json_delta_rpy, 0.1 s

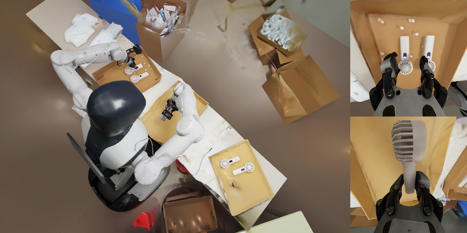R 357 3 116, -33 14 -94, -15 97 19, 30. L 402 449 105, 34 -7 -94, -15 -99 1, 55. Camera 72 -350 1423, 20 21 -96, 73 -68 0

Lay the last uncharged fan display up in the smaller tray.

{"right": {"position": {"x": -1.3, "y": 0.8, "z": -1.8}, "rotation": {"roll": 0.0, "pitch": 0.1, "yaw": 0.0}, "grip": 0.09}, "left": {"position": {"x": -0.4, "y": 0.9, "z": -2.0}, "rotation": {"roll": 0.0, "pitch": 0.2, "yaw": 0.1}}}
